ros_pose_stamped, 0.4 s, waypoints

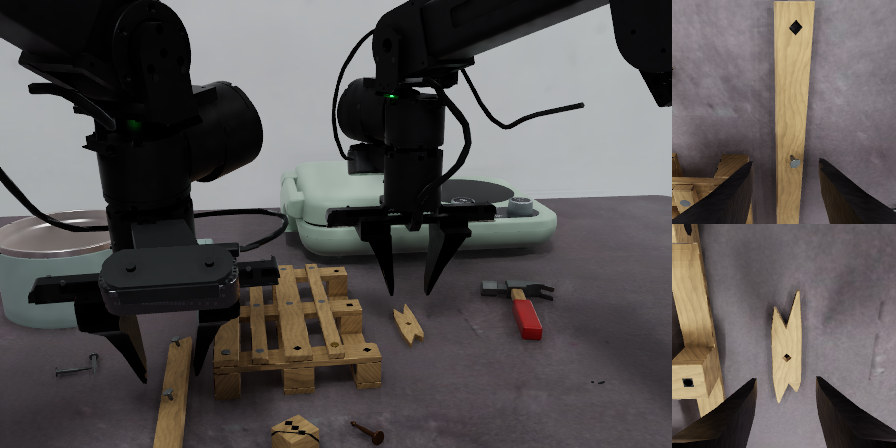R 380 -101 51, 0 0 -100, -1 -100 0, 35. L 236 126 59, 18 0 -98, -5 100 -1, 37. Camera -227 59 315, 94 -13 -30, -13 -99 0
right_pose: {position: {x: 0.3801, y: -0.1005, z: 0.0512}, orientation: {x: 1.000, y: -0.006, z: -0.001, w: 0.000}}
right_gripper: {position: 0.0352}
left_pose: {position: {x: 0.2362, y: 0.1263, z: 0.0588}, orientation: {x: -0.023, y: 0.996, z: -0.004, w: 0.089}}
left_gripper: {position: 0.0374}

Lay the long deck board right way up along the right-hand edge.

right_pose: {position: {x: 0.3800, y: -0.1005, z: 0.0511}, orientation: {x: 1.000, y: -0.006, z: -0.002, w: 0.000}}
right_gripper: {position: 0.0363}
left_pose: {position: {x: 0.2398, y: 0.1392, z: 0.0366}, orientation: {x: -0.024, y: 0.986, z: -0.143, w: 0.088}}
left_gripper: {position: 0.0383}
